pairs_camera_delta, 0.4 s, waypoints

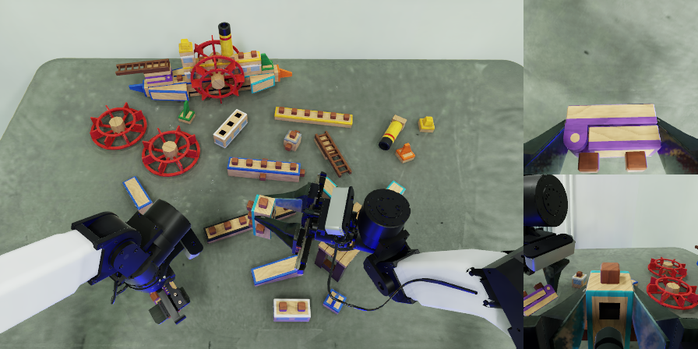R 4 56 620, -96 -22 17, 27 -82 50, 31. L -177 192 673, -3 44 90, 59 73 -34, 63. Camera 715, 0 -57 -82

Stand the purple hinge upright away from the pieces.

R: position x=+0 y=+0 z=+0 rotation rx=+0.0 ry=+0.1 rz=+0.1 grip=-31 | L: position x=-89 y=+19 z=-17 rotation rx=-24.3 ry=-20.5 rz=+16.1 grip=-41
